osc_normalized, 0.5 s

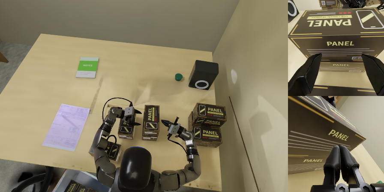R 342 -117 142, 47 88 -10, 73 -32 60, 0. L 342 23 149, 4 -91 -41, -100 -2 -4, 67. Camera -100 -15 1121, 53 2 -85, 8 -100 2

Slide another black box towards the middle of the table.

[0.001, -0.061, 0.194, 0.002, 0.001, 0.031, 1.00, -0.025, 0.320, 0.204, 0.000, -0.201, 0.079, -0.61]
